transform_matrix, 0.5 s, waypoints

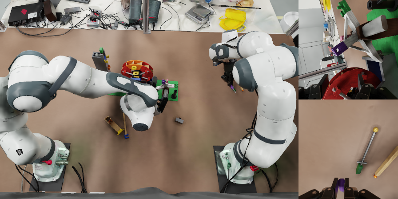R 448 -559 72, -47 -28 -84, 51 -86 0, 14. L 377 -44 188, 91 -18 -38, -33 24 -91, 59. Camera -186 -5 1092, 45 -1 -90, 1 -100 2
right matrix: 0.719 0.509 -0.473 0.448 0.424 -0.861 -0.281 -0.559 -0.550 0.001 -0.835 0.072; gripper: 0.014
left matrix: -0.254 -0.334 0.908 0.377 -0.955 0.236 -0.180 -0.044 -0.154 -0.913 -0.379 0.188; gripper: 0.059

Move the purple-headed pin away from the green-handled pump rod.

right matrix: 0.462 0.827 -0.320 0.443 0.670 -0.562 -0.486 -0.504 -0.582 0.010 -0.813 0.072; gripper: 0.000
left matrix: -0.252 -0.338 0.907 0.376 -0.956 0.231 -0.180 -0.045 -0.149 -0.913 -0.381 0.187; gripper: 0.058
